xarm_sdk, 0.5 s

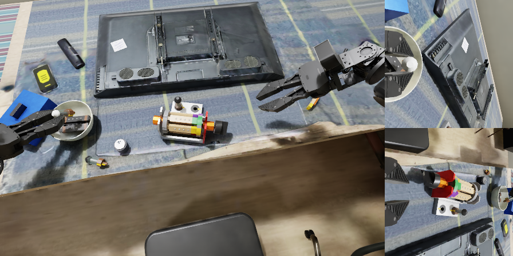R 458 -234 142, 7 71 -70, 100 -9 0, 28. L 533 391 111, 63 -59 -50, -68 -73 0, 24. Camera 184 30 691, 38 -7 -92, -17 -98 0
right.set_servo_cartesian([457.9, -233.9, 141.8, 179.8, -45.9, 84.8])
right.set_gripper_position(221)
left.set_servo_cartesian([532.9, 391.0, 111.0, 179.9, -60.1, -43.1])
left.set_gripper_position(192)

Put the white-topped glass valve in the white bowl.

right.set_servo_cartesian([458.0, -233.8, 141.9, 179.8, -45.9, 84.9])
right.set_gripper_position(225)
left.set_servo_cartesian([530.0, 393.8, 76.5, 179.8, -60.1, -43.1])
left.set_gripper_position(277)
